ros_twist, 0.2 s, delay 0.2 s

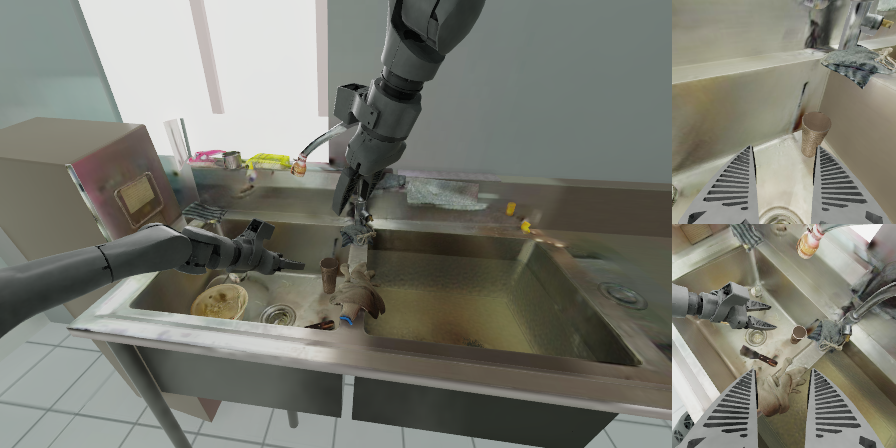R 552 -4 235, 39 21 -90, 67 -74 11, 69. L 712 170 -49, 67 -41 -61, -52 -85 0, 80. Base. Camera 45 27 474, 86 0 -50, 1 -100 1

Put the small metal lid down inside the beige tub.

right_twist: {linear: {x: 0.000, y: 0.000, z: 0.000}, angular: {x: 0.00, y: 0.00, z: 0.00}}
right_gripper: {position: 0.070}
left_twist: {linear: {x: 0.000, y: 0.000, z: 0.000}, angular: {x: 0.00, y: 0.00, z: 0.00}}
left_gripper: {position: 0.080}
cmd_vel: {linear: {x: 0.001, y: 0.043}, angular: {z: -0.10}}
